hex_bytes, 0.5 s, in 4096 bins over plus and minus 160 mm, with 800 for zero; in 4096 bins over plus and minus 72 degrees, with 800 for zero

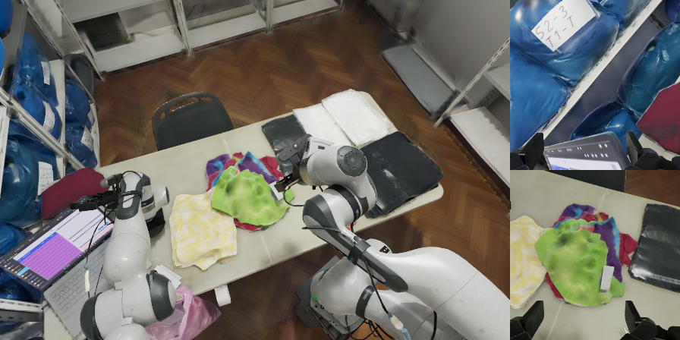R 111 824 446, -28 89 37, 78 -2 62, 89. L -690 1012 434, -100 2 -8, -4 75 66, 89. Camera 1217, 0 87 50, 100 0 0

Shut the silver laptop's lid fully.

8008008008008008000008F282C5B46F580D8D401B
